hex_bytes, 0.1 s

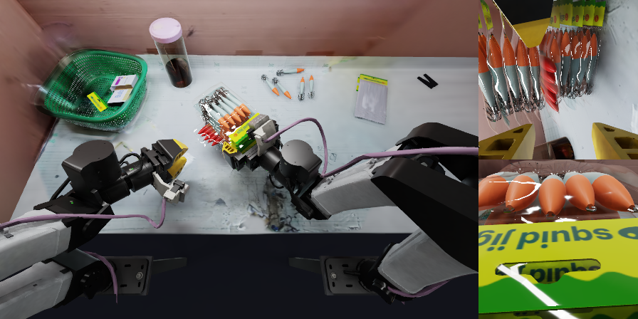R 9 450 276, -65 15 74, 75 0 66, 94. L -139 446 216, 68 38 63, -27 92 -27, 42. Camera 554, 0 91 42, 100 0 0

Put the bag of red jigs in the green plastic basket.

7FF8068027FF8097FD3298008008008008008008FF
